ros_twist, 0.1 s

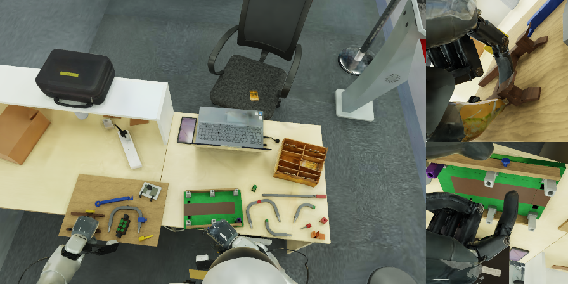R 244 56 151, 1 42 -91, 71 63 30, 36, tips 26 107 127, 18 148 136, 2 107 74, -19 110 78, -39 109 74. L 276 567 18, 1 38 -93, -100 1 -1, 10, tips 56 -118 110, 55 -136 127, 28 -105 68, 7 -114 72, -12 -119 68. Camera 74 43 1320, 46 1 -89, 5 -100 1

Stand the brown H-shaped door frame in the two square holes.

right_twist: {linear: {x: 0.000, y: 0.000, z: 0.000}, angular: {x: 0.00, y: 0.00, z: 0.00}}
right_gripper: {position: 0.040}
right_thumb: {thumb_x: 0.000, thumb_y: 0.000, thumb_z: 0.000}
right_index: {index_x: 0.000, index_y: 0.000, index_z: 0.000}
right_middle: {middle_x: 0.000, middle_y: 0.000, middle_z: 0.000}
right_ring: {ring_x: 0.000, ring_y: 0.000, ring_z: 0.000}
right_little: {little_x: 0.000, little_y: 0.000, little_z: 0.000}
left_twist: {linear: {x: 0.012, y: -0.003, z: 0.004}, angular: {x: 0.01, y: -0.05, z: -0.04}}
left_gripper: {position: 0.000}
left_thumb: {thumb_x: 0.000, thumb_y: 0.000, thumb_z: 0.000}
left_index: {index_x: 0.000, index_y: 0.000, index_z: 0.000}
left_middle: {middle_x: 0.000, middle_y: 0.000, middle_z: 0.000}
left_ring: {ring_x: 0.000, ring_y: 0.000, ring_z: 0.000}
left_little: {little_x: 0.000, little_y: 0.000, little_z: 0.000}
